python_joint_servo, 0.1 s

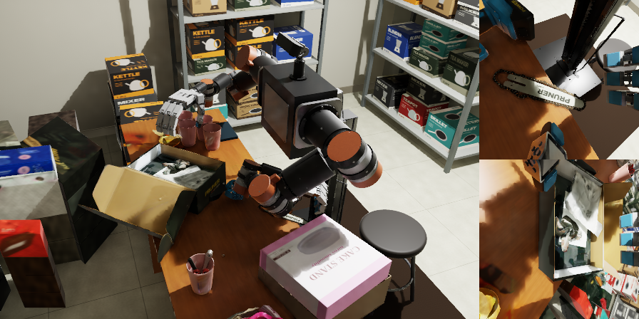R joints 119 -43 43 107 -41 0 -86, 393 -313 251, 5 15 -99, -98 -17 -7, 126, tips -101 -38 149, -153 -186 136, -125 -205 133, -97 -224 130. L joints -141 -102 1 67 -115 -115 -51, 69 222 93, 11 -36 -92, -99 -8 -9, 93, tips -102 50 143, -129 163 144, -98 174 142, -68 188 140. Camera 786 1472 1305, -28 -78 -56, -94 34 0
right.servo_j([2.077, -0.749, 0.751, 1.862, -0.719, -0.002, -1.505])
right.gripper.move(0.126)
right.move_thumb(-0.101, -0.038, 0.149)
right.move_index(-0.153, -0.186, 0.136)
right.move_middle(-0.125, -0.205, 0.133)
right.move_ring(-0.097, -0.224, 0.130)
left.servo_j([-2.466, -1.773, 0.023, 1.174, -2.000, -2.012, -0.888])
left.gripper.move(0.093)
left.move_thumb(-0.102, 0.050, 0.143)
left.move_index(-0.129, 0.163, 0.144)
left.move_middle(-0.098, 0.174, 0.142)
left.move_ring(-0.068, 0.188, 0.140)

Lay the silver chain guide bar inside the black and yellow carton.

right.gripper.move(0.128)
right.move_thumb(-0.102, -0.037, 0.149)
right.move_index(-0.152, -0.186, 0.136)
left.servo_j([-2.416, -1.800, 0.056, 1.126, -1.969, -1.906, -1.041])
left.gripper.move(0.095)
